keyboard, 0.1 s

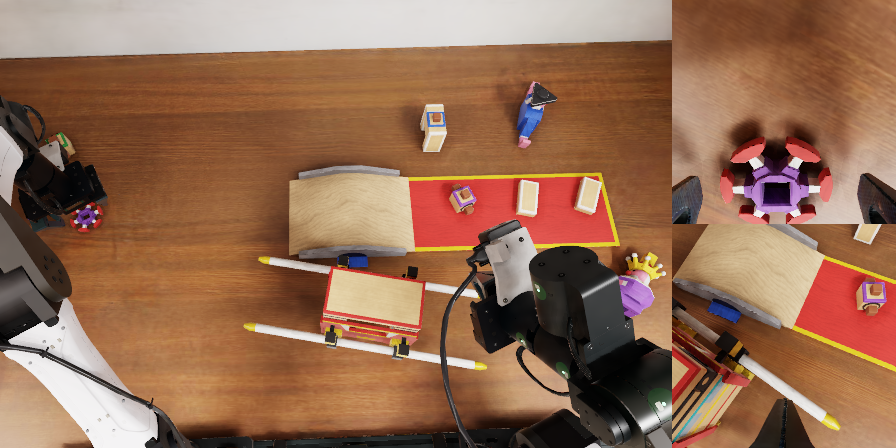R 180 587 154, -28 75 60, 91 0 42, 0. L -442 771 326, 0 100 1, 87 0 50, 76. Camera 793, 0 93 36, 100 0 0

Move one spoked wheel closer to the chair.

-
